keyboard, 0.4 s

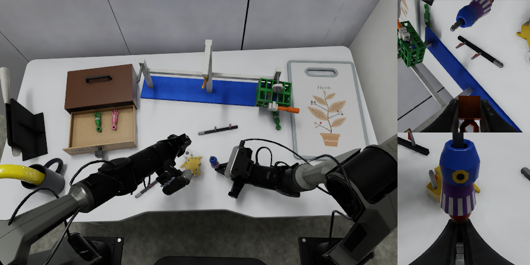R 29 806 232, -77 56 30, 36 -1 93, 5. L -70 684 267, 51 65 57, -68 71 -20, 19. Camera 844, -4 92 40, 100 4 0

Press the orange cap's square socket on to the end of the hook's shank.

R> x5 L> d45 r12 s22 i15 e19 j22 x19
